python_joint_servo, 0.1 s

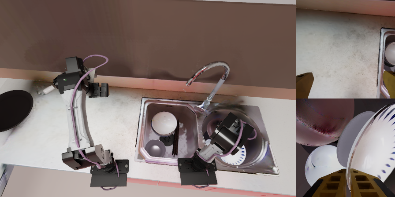R joints -46 90 22 -7 14 -2, 131 -423 167, 1 -36 -93, -72 -65 24, 4. L joints 13 78 99 -84 7 10, 276 272 521, 47 -2 -88, 1 -100 2, 94. Camera -169 27 1145, 54 -1 -84, -2 -100 -1
right.servo_j([-0.797, 1.567, 0.386, -0.120, 0.247, -0.033])
right.gripper.move(0.004)
left.servo_j([0.224, 1.360, 1.723, -1.464, 0.115, 0.181])
left.gripper.move(0.094)

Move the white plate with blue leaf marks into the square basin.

right.servo_j([-0.634, 1.292, 0.440, -0.448, 0.201, -0.105])
right.gripper.move(0.000)
